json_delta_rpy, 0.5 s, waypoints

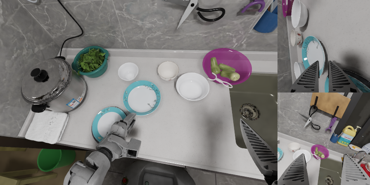R 455 -242 369, 92 -8 -37, 6 -93 35, 118. L 495 146 63, 69 -13 -71, -70 11 -71, 30. Camera 357 1 694, 39 20 -90, 16 -98 -15

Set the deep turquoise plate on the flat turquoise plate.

{"left": {"position": {"x": 31.5, "y": -1.9, "z": -27.8}, "rotation": {"roll": 0.4, "pitch": -0.3, "yaw": 0.1}, "grip": 0.26}}
